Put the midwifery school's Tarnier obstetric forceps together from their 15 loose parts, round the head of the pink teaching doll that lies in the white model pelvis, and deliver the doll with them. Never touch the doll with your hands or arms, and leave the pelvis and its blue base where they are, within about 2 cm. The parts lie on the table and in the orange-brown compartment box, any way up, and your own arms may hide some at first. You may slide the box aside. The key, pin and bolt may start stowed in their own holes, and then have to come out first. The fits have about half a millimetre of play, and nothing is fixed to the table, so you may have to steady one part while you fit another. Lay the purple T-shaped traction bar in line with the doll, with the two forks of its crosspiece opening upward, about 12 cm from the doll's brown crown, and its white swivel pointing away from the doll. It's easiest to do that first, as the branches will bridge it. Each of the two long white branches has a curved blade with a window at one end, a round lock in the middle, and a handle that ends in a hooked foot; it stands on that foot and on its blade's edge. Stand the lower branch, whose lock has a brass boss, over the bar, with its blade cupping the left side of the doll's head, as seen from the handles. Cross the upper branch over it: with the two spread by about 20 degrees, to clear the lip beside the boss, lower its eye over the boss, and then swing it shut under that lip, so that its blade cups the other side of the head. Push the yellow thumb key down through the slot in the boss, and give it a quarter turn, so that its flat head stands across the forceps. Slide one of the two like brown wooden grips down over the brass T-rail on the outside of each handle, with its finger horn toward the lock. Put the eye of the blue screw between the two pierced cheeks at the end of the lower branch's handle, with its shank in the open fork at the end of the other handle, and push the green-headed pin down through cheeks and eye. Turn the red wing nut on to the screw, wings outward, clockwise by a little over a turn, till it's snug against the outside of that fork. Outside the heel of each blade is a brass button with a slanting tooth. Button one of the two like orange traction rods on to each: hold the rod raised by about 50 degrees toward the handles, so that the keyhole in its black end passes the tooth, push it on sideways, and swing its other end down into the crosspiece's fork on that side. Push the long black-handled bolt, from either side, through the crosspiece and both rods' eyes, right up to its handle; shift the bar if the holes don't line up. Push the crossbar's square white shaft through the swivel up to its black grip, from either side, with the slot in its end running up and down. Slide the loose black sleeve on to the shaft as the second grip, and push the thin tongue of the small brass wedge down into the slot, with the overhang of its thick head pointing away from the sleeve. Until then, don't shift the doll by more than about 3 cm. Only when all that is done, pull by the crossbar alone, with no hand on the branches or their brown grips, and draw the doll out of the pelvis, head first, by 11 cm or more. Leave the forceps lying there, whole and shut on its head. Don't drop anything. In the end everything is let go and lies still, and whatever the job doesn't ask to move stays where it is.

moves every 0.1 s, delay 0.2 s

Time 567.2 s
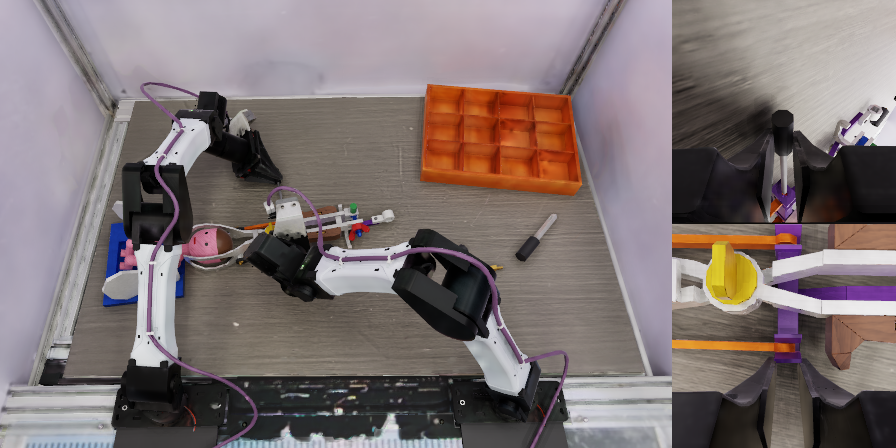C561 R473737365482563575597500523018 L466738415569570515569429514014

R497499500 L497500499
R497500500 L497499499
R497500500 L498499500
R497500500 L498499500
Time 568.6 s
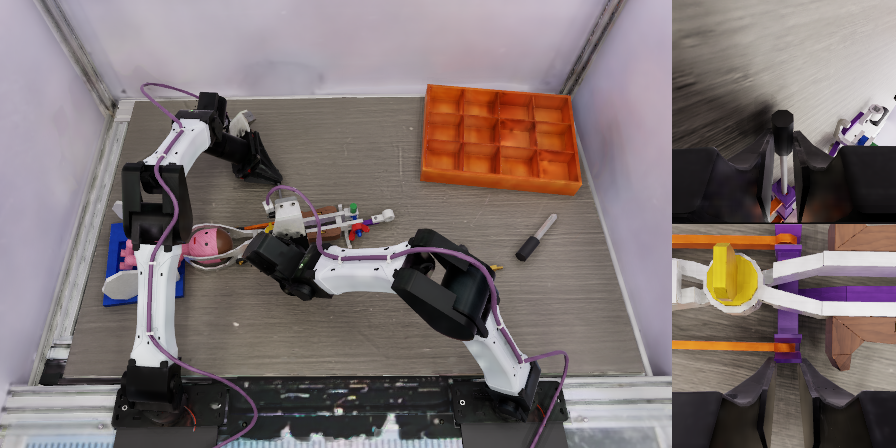C561 R473737365483564575597499523018 L466738414569570515569429515014

hold
L500500499
R499499500 L500500498
L500500497
R499499500 L500500497
L500499497
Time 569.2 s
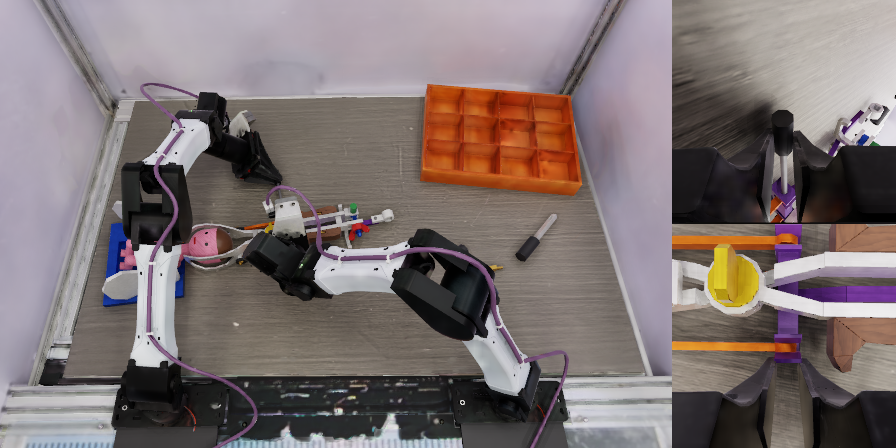C561 R473737365483563575597500523018 L466738413570570514569429515014

L501498498
L501498498
L501498499
L501498498
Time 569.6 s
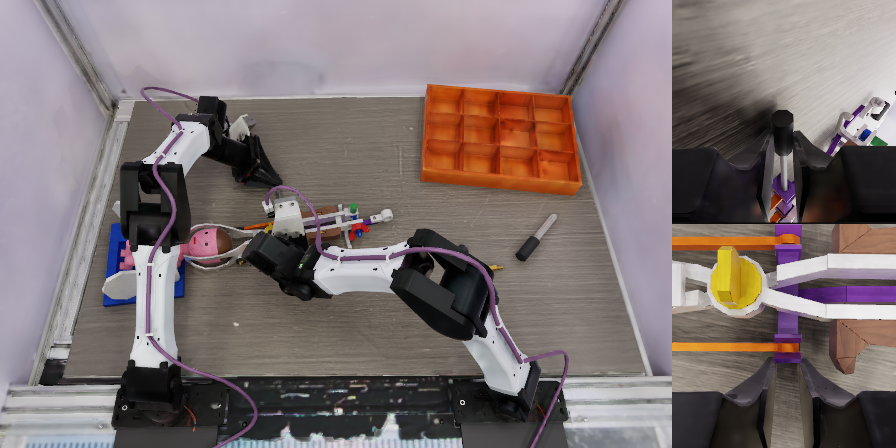C561 R473737365482563575597500523018 L467738411570570514568429515014

L500499497
L500499498
hold
hold
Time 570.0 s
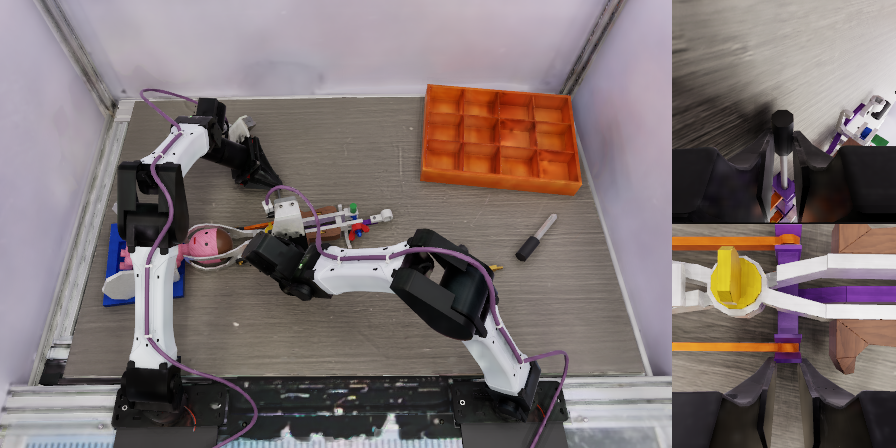C561 R473737365482563575597500523018 L467738410570570514568428515014

L499499502
L500499502
L499499502
L499499502
L499499502
L499499502
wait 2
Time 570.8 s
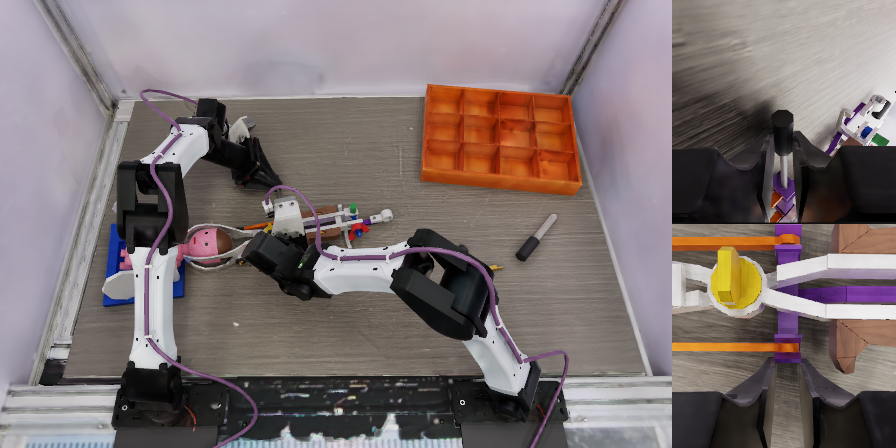C561 R472737365482564575597500523018 L467738410570570515568428515013

hold
hold
hold
L501499498
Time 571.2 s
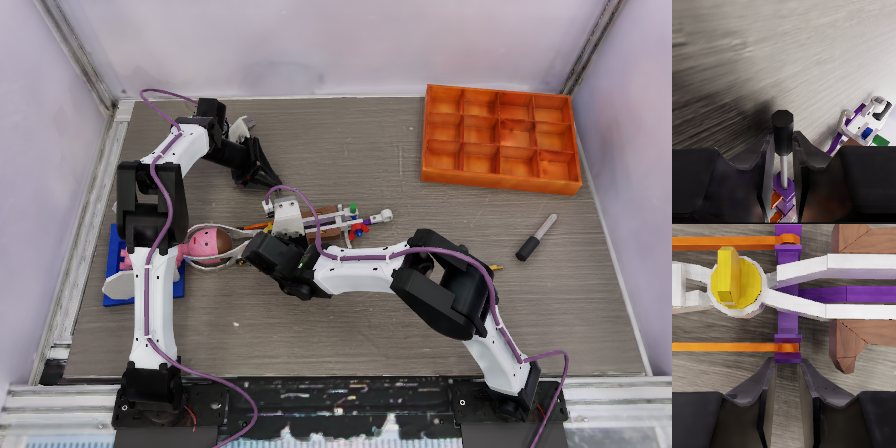C561 R473737365482564575597500523018 L467738410570570515569429515013

L502499495
L502500493
L502500491
L503501489
L503501490
L503501489
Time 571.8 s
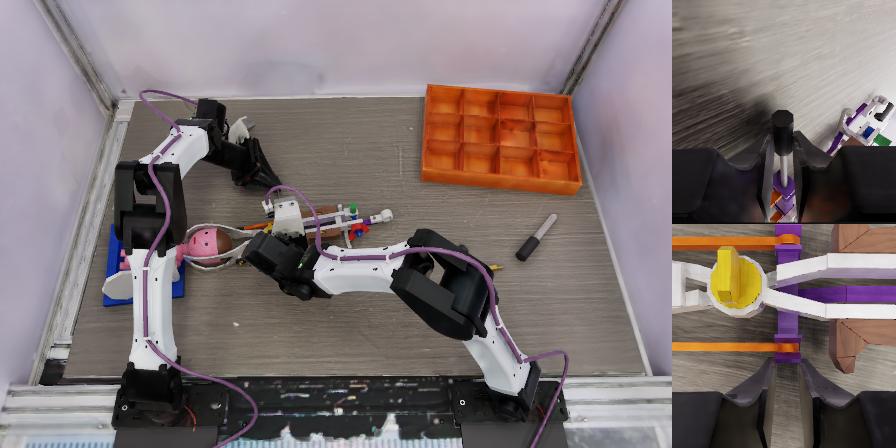C561 R473737365483564575597500523018 L467738408569571516569429514014

L503501489
L503501489
L504501489
L504502487
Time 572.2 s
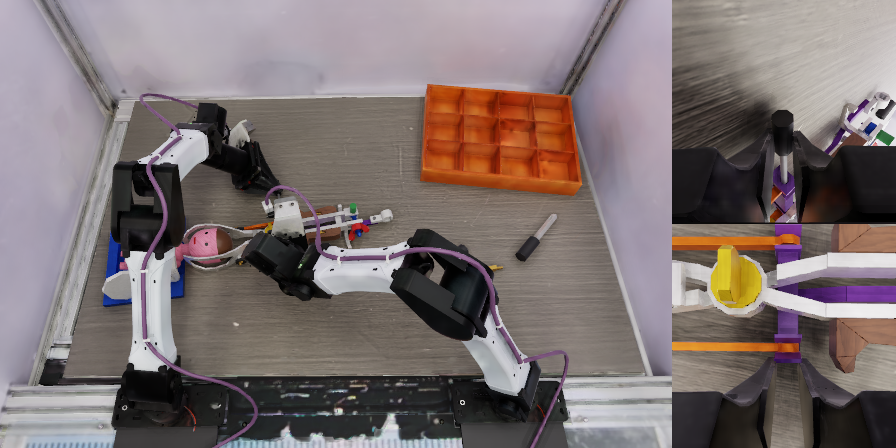C561 R473737365483564575597500523018 L467737406569571517569429514014

L504502486
L505503484497501499490
L506503482496502499490
L506504480495502499490
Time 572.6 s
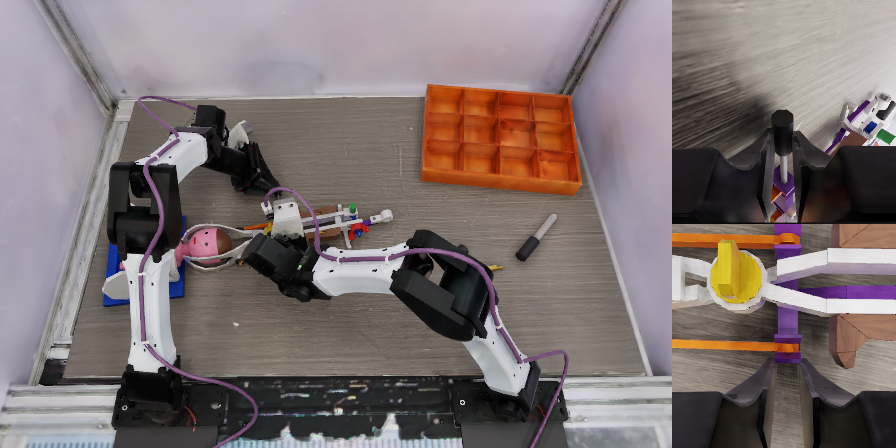C561 R473737364483564575597499523018 L467737406568571519569429514013

L507505478494503499490
L508506475494503499490
L509506474494503499490
L509507471493504498490
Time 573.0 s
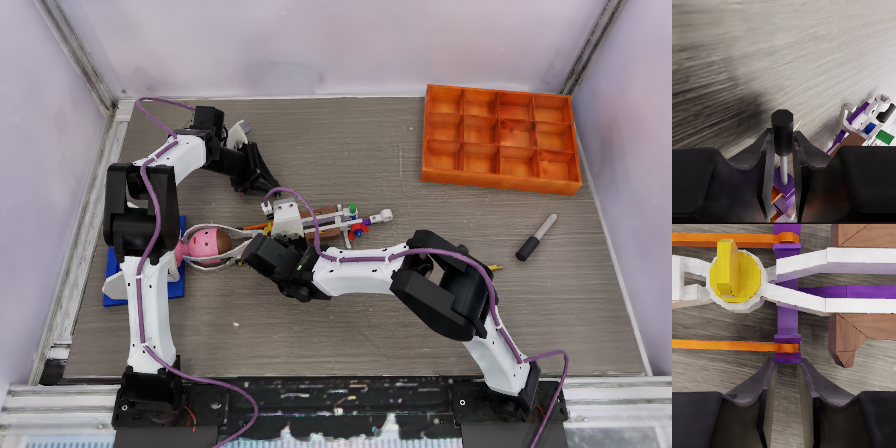C561 R473737364483564575597499523018 L467736405568570523569429512013

L510508469491504498490
L511510467490505498490
L511511464489505498490
L512511461488505498490
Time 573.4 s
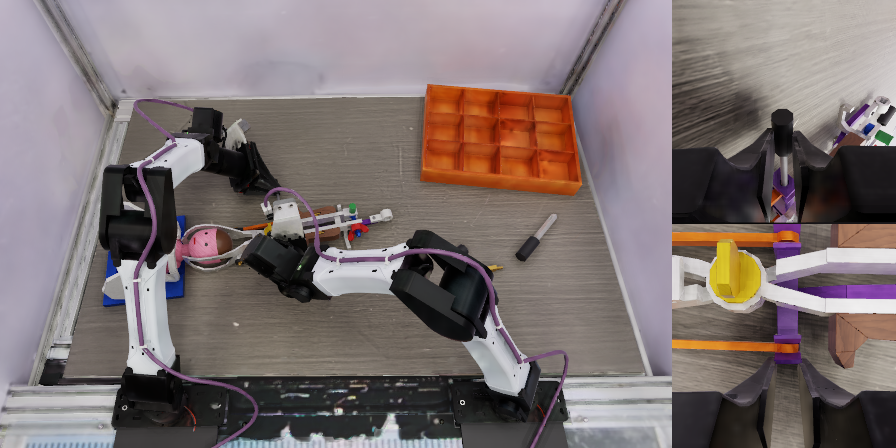C561 R473737364483564575597499523018 L467735405567569527569429510013

L512512460487506498490
L513513457486506498490
L514514455485507498490
L515515453484507498490
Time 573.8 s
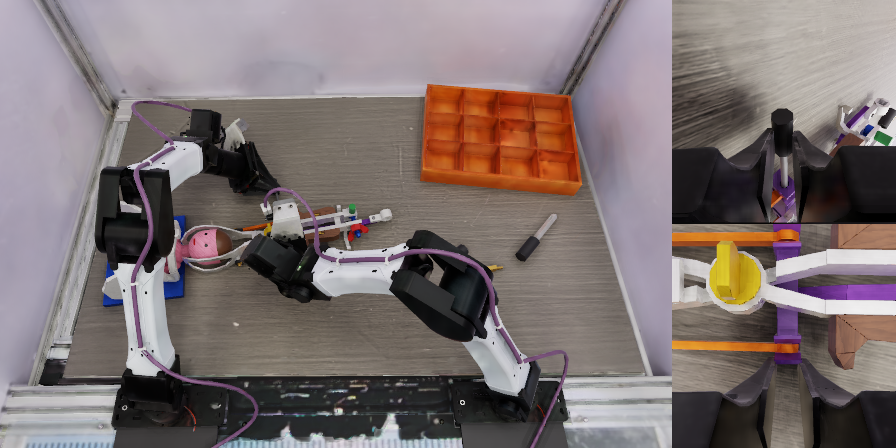C561 R472737364483564575597499523018 L466734405566569530570429509013

R500499502 L516516451483507497490
R500499502 L516517448482507497490
R500499502 L517517446482508497490
R500499502 L500500500500500500490
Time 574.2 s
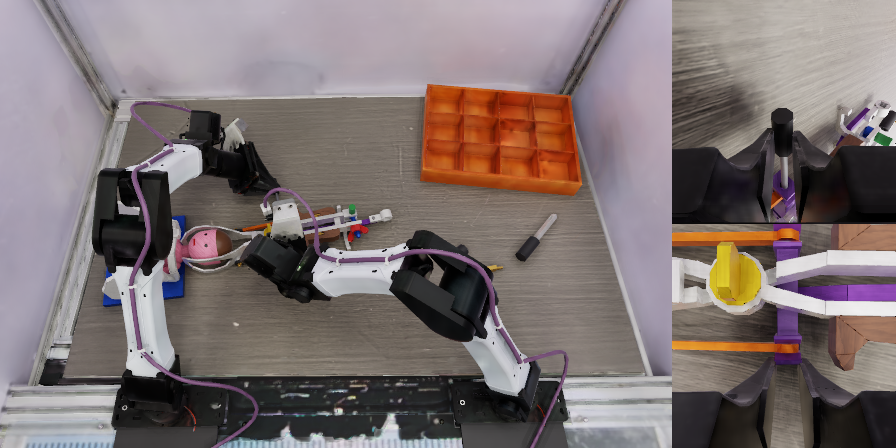C561 R472737364483564575597499523018 L466733405565568533570429507013

R500499503 L500500500500500500490
R500499503
R500499503 L501502497
R500499503 L502502497
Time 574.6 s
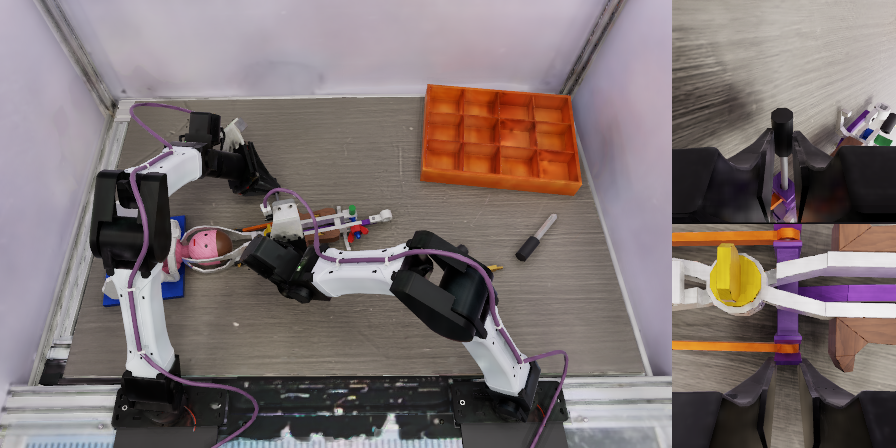C561 R472737364482564575597499523018 L466733405565568534571430507013

R500500502 L502504497496502499490
R500499502 L502506497494503498490
L503508497492503498490
L504512495489504497490
R502501499 L505515493488505496490
R502501499 L505516493488505495490
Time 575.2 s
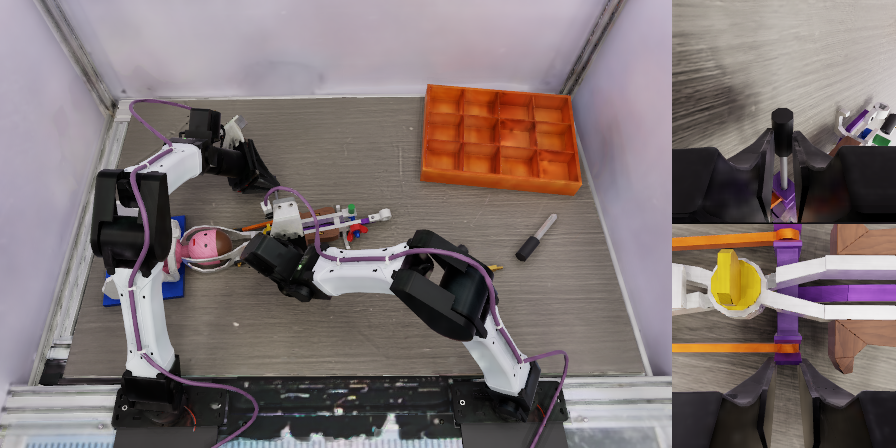C561 R472736365482563575597501523018 L466732406564569533572431507013

R502501499 L506516493488505495490
L505516492487505495490
R502501499 L505517492486505494490
R501500499 L505517491486504494490
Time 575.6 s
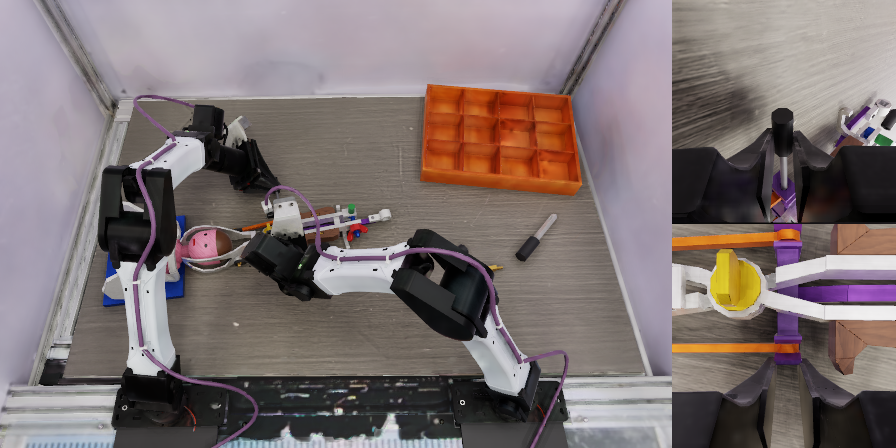C561 R472736365481564575597501523018 L467734406565571527572431509014

R501500498 L504516491488503494490
R501500498 L503513491490502495490
L503511491492502495490
L503510491492502495490
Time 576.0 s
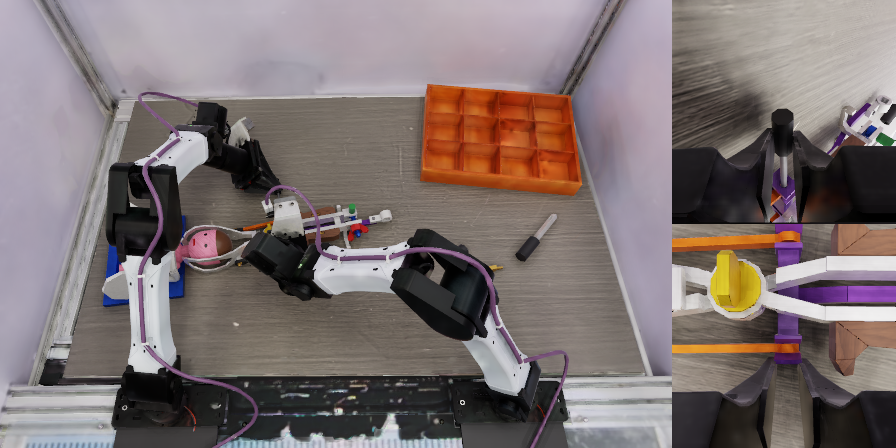C561 R472737365482564575597501523018 L467736406566572521572431512014

L503510491492502495490
L503510491493501495490
L502507492495501496490
L501505493496500498490
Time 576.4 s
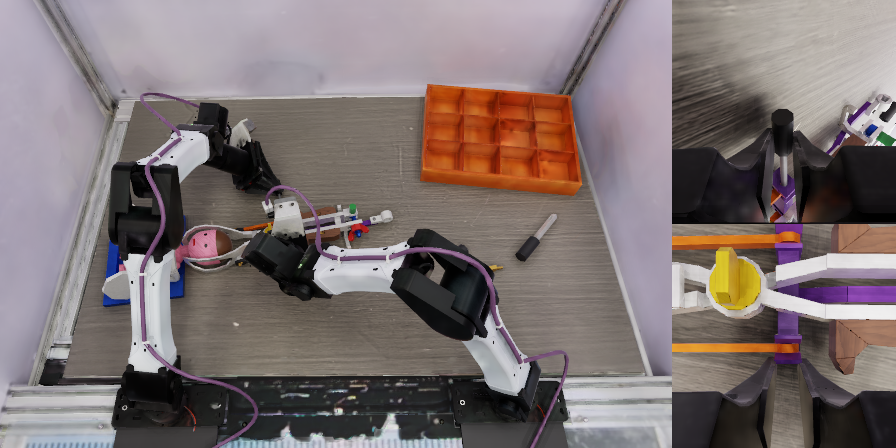C561 R472737365482564575597500523018 L468737406568571518570430513014

L501504494497500499490
L501503494497500499490
L501503495
L500503495
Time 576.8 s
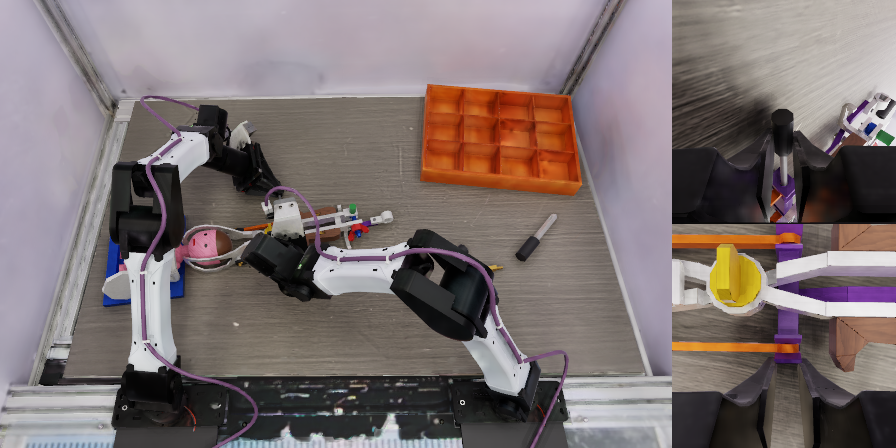C561 R472737364483564575597500523018 L468738406569570517569429514014

L500502495
L500502495
L501502496
R500499502 L501501497
R499499502 L501500498
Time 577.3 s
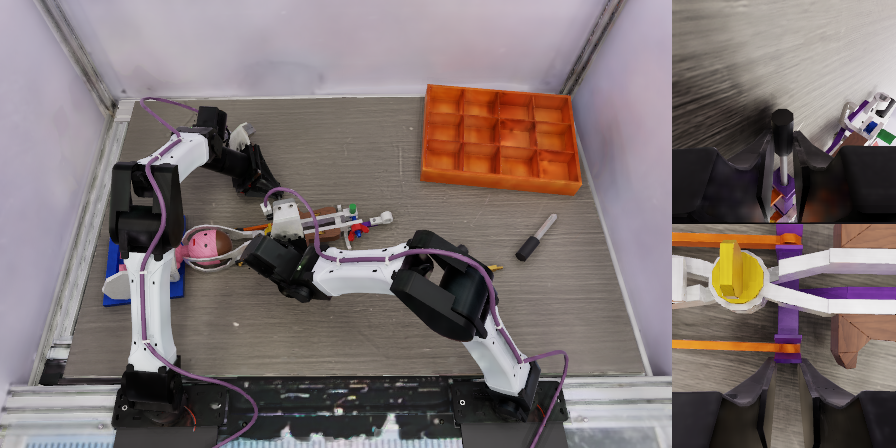C561 R472737364482564575597499523018 L467738405569570517569429515014

R500500502 L501500498
R499499502 L501500498
R500499502 L501500498
R500500502
R500500502
R500500502 L499500500499500500507
hold
L499500501
R500500502 L500500502
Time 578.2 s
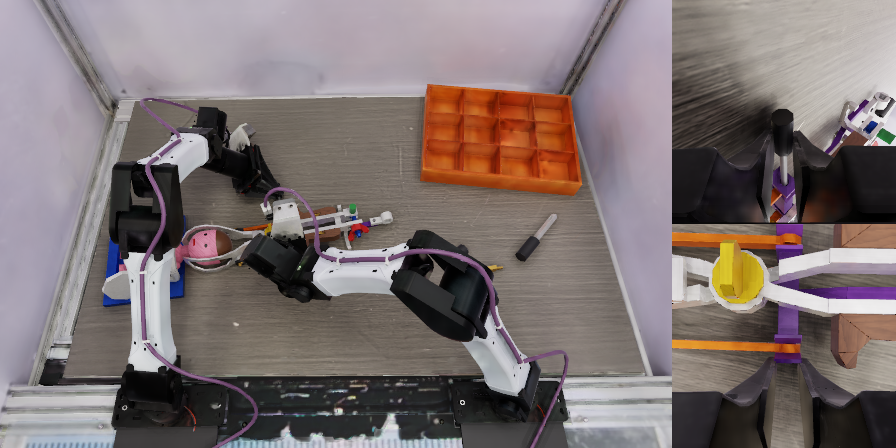C561 R472737364482564575597499523018 L467738405570570516568429515014

L500500503
L500500504
L500500504
L500500504
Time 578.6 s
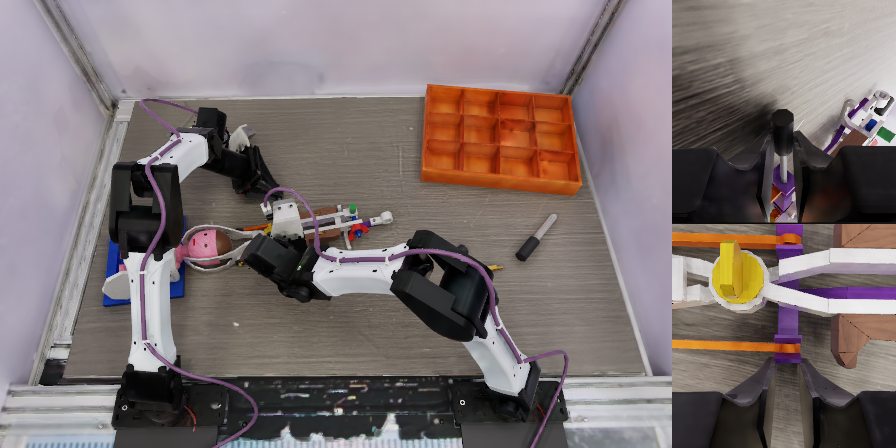C561 R472737364482564575597499523018 L467738404570570515568429516014

L500500504
L499500504
L499500504
L499500504
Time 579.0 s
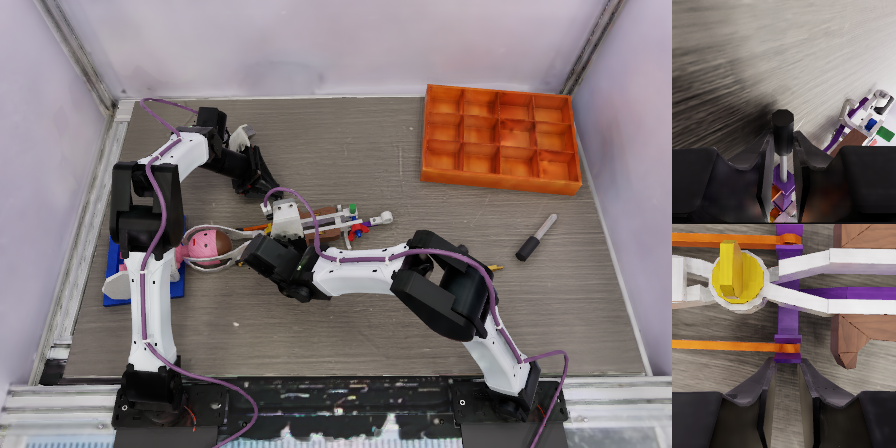C561 R472737364483564575597499523018 L467738404570570515568429516014

L500500503
L500500503
L500500503
L499500503
L499500503
L499500503
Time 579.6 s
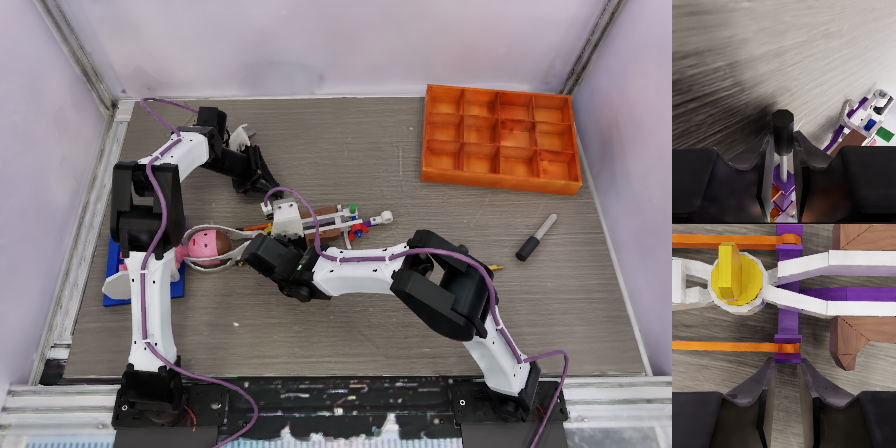C561 R472737364482564575597499523018 L467738404570570515568429516014

L500500502
L500500502
L500500502
L499500502
L499500502
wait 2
L500500498
L501500495
L501500494
L501500492
L501500489
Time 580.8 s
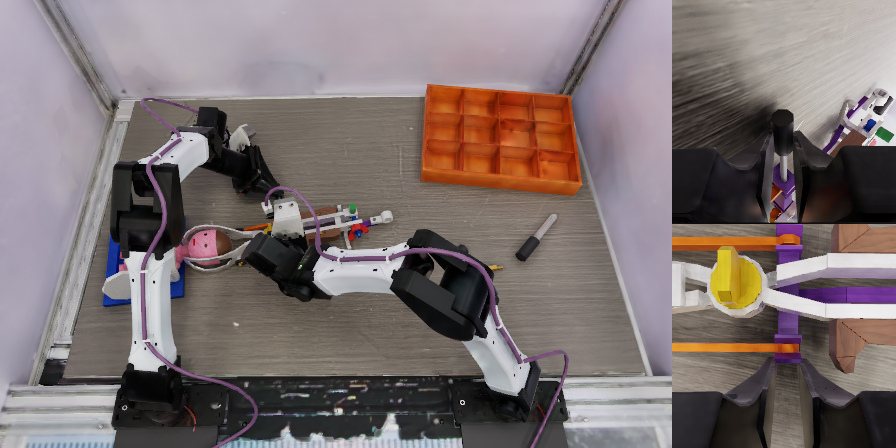C561 R472737365482563575597500523018 L468738405570570515568428516014

L501500488
L501500486
L502500484
L502500484
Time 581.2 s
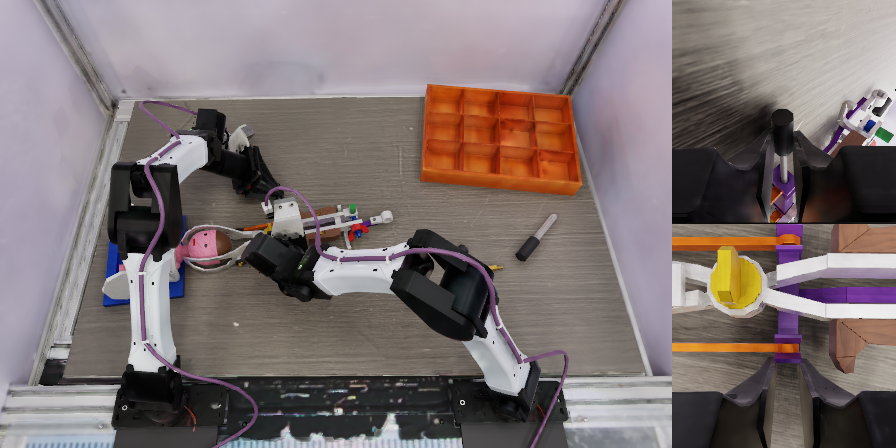C561 R472737365482563575597500523018 L468738404571569517567427515014

L502500483498501502500
L503500481498501503500
L502500481498501503500
L503500481498502503500
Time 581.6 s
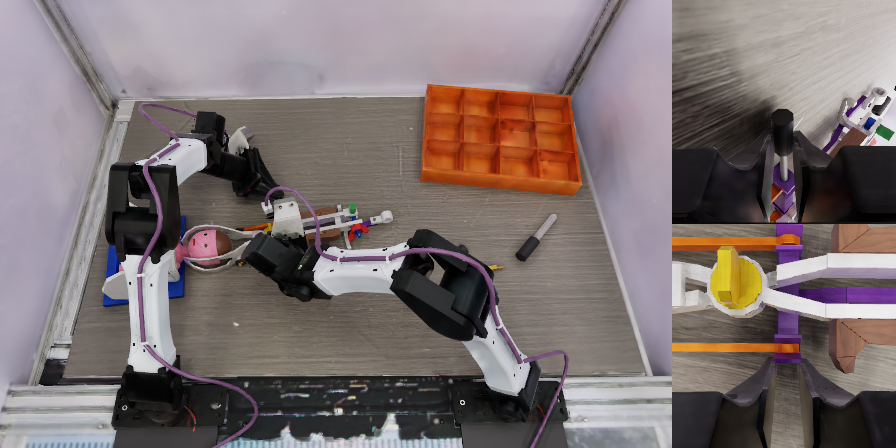C561 R472737365482563575597500523018 L468738403571568518566427515014

L503500481498502503500
L502500483498501503500
L502500481498501503500
L502500481498501503500
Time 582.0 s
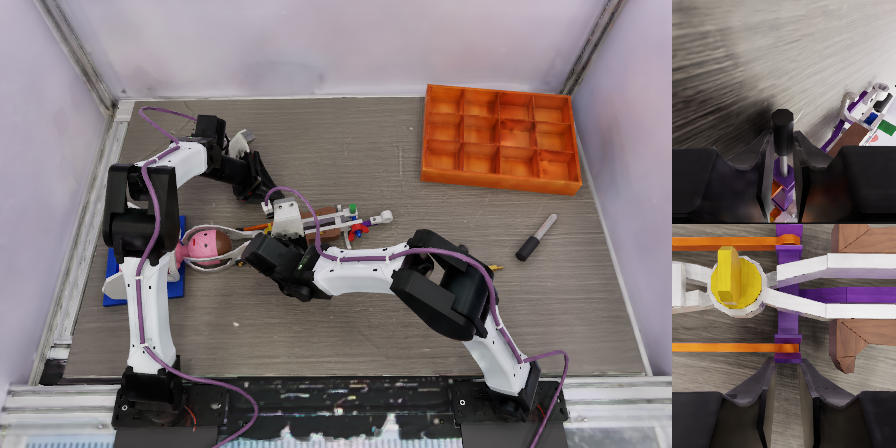C561 R472737365482563575597500523018 L468738400571568518566427515014

L502500482498501503500
L502500482498501503500
L502500483498501503500
L502500484498501503500
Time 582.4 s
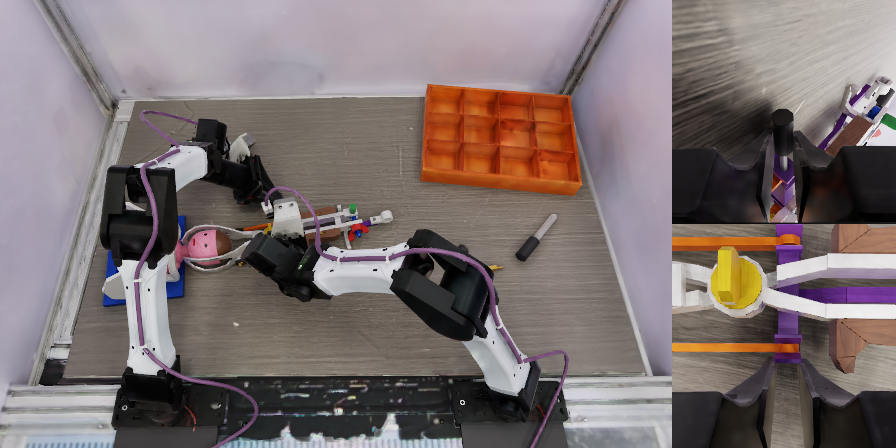C561 R472737365482563575597500523018 L469738398571568517566427515014

L502500483498501503500
L502500482499501503500
L502500483499501503500
L502500484499500503500
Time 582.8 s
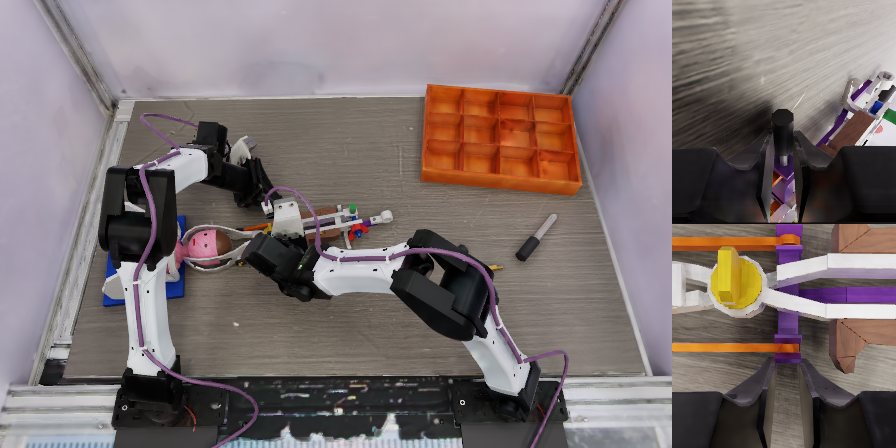C561 R472737365482563575597500523018 L470738395571568517566427515014

L501500485499500503500
L501500486499500503500
L501500489499500504500
L500500492500500504500
